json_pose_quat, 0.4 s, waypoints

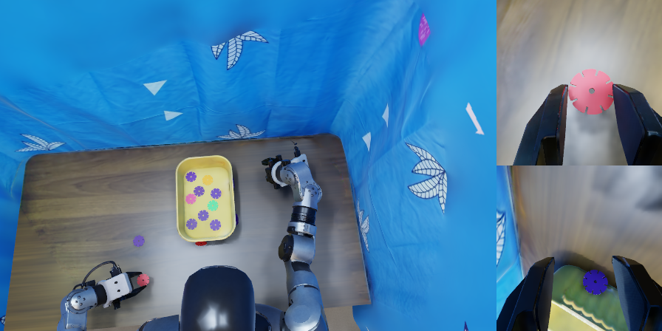R 405 -91 70, 37 40 -84, -86 -20 -47, 38. L 116 257 48, 28 -67 -69, -94 -33 -6, 30. Camera 75 -44 1091, 32 0 -95, -4 -100 -1
{"right": {"position": [0.405, -0.091, 0.070], "rotation": [0.282, -0.774, 0.566, -0.031], "gripper": 0.038}, "left": {"position": [0.116, 0.257, 0.048], "rotation": [0.204, 0.741, -0.543, 0.338], "gripper": 0.030}}

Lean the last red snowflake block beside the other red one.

{"left": {"position": [0.145, 0.184, 0.081], "rotation": [0.179, 0.489, -0.781, 0.346], "gripper": 0.026}}
